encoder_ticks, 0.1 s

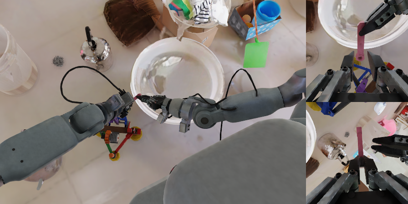R joints -25 34 -62 117 -87 -25 -17, 416 -12 323, 71 61 -35, -26 69 67, 9. L joints -33 -41 98 -117 -62 26 0, 412 32 326, 28 -49 -83, -96 -18 -22, 24. Camera 110 68 1198, 28 -14 -95, -44 -90 0
1762,2429,1340,3378,1060,1764,1859,9,1670,1577,3159,720,1346,2340,2052,24

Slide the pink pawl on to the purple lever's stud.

1737,2428,1370,3379,1051,1778,1859,0,1637,1591,3179,702,1341,2337,2059,26
